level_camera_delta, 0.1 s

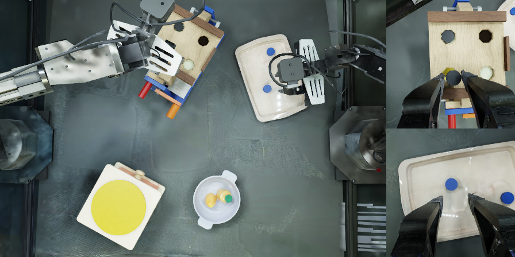R 226 800 167, -50 87 -7, -16 -1 99, 33. L -66 676 222, 29 87 40, 87 -6 -49, 21. Camera 856, 0 100 6, 100 0 0

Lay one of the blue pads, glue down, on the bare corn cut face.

R501502498499499500501 L497516501502502503479
